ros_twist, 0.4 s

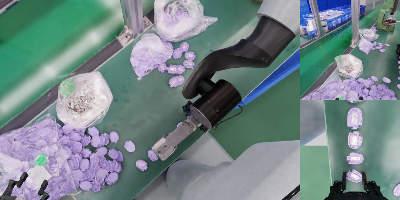R 179 -113 25, 0 0 -100, 100 1 0, 32. L 314 287 139, 45 -79 -42, -87 -50 0, 44. Camera 200 41 760, 14 -13 -98, -66 -75 1

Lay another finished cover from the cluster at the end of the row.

right_twist: {linear: {x: 0.000, y: 0.003, z: -0.018}, angular: {x: 0.01, y: 0.01, z: 0.01}}
right_gripper: {position: 0.042}
left_twist: {linear: {x: 0.000, y: 0.000, z: 0.000}, angular: {x: 0.00, y: 0.00, z: 0.00}}
left_gripper: {position: 0.044}
